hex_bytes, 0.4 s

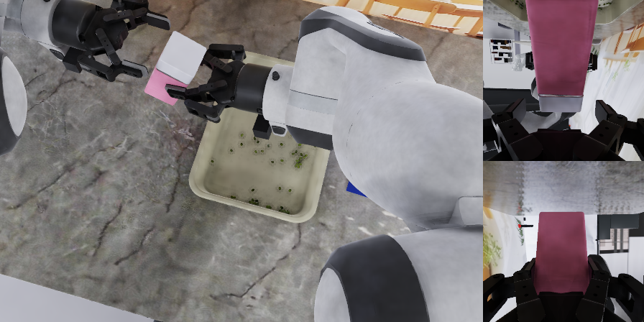R -98 718 439, -93 19 32, -33 -1 -94, 56. L -135 662 453, 95 0 -33, 33 1 95, 85. Camera 871, 0 93 37, 100 0 0

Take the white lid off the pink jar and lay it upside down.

800800800800800800D088027FA8C880080080000E
